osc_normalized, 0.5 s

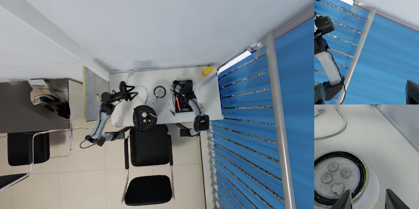R 458 -214 138, 38 81 -44, 92 -37 12, 32. L 395 86 429, 29 -96 -1, 38 10 92, 76. Camera 249 -73 1207, 5 1 -100, -4 -100 -1

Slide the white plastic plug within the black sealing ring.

[0.005, 0.240, -0.231, -0.390, 0.343, -0.150, 0.35, 0.000, 0.000, 0.000, 0.000, 0.000, 0.000, -0.55]
